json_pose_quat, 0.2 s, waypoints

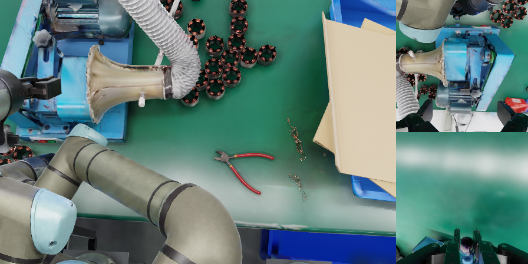R 302 293 42, 38 -37 -85, -1 92 -40, 20. L 369 317 419, 48 0 -88, -3 100 -1, 87. Camera 73 -4 1256, 25 1 -97, 4 -100 0
{"right": {"position": [0.302, 0.293, 0.042], "rotation": [0.186, -0.044, 0.961, -0.199], "gripper": 0.020}, "left": {"position": [0.369, 0.317, 0.419], "rotation": [0.248, -0.014, 0.969, -0.002], "gripper": 0.087}}

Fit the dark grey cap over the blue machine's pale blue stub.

{"right": {"position": [0.302, 0.294, 0.041], "rotation": [0.183, -0.046, 0.960, -0.207], "gripper": 0.000}}
